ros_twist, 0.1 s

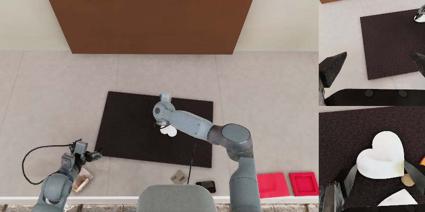R 657 4 24, 42 -4 -91, -10 -99 0, 78. L 422 337 191, 79 -20 -58, -26 -96 -3, 101. Camera -7 32 1353, 47 0 -88, 1 -100 0

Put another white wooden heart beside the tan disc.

right_twist: {linear: {x: -0.001, y: -0.005, z: -0.012}, angular: {x: 0.00, y: 0.00, z: 0.00}}
right_gripper: {position: 0.066}
left_twist: {linear: {x: 0.000, y: 0.000, z: 0.000}, angular: {x: 0.00, y: 0.00, z: 0.00}}
left_gripper: {position: 0.101}
